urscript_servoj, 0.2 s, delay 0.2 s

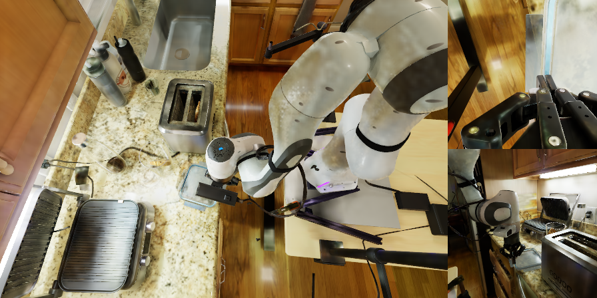R joints -4 8 15 -153 -8 162 120, 404 87 26, 0 0 -100, 98 -21 0, 4. Camera 380 305 859, 3 -40 -91, -100 -8 0
servoj([-0.0658, 0.1420, 0.2533, -2.6747, -0.1403, 2.8230, 2.0987])
rq_move(244)

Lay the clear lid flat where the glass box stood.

rq_move(210)
